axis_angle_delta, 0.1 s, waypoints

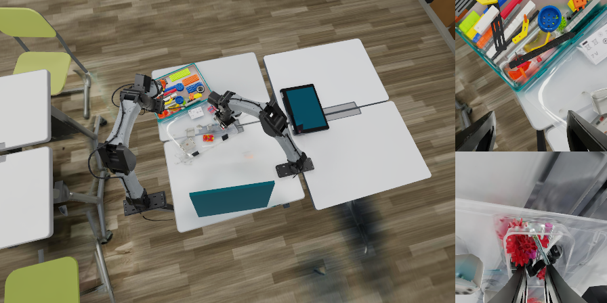R 325 -86 26, -8 11 -99, -89 -46 3, 19. L 428 230 183, 31 -15 -94, -47 -88 -2, 64. Camera -166 31 1160, 28 -9 -96, -23 -97 2

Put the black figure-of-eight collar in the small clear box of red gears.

right position: 0.0 0.0 0.0; rotation: -0.77 0.62 -0.14 0.5; gripper: 1.8
left position: 0.0 -0.1 -0.3; rotation: -0.29 0.83 -0.48 0.6; gripper: 6.6
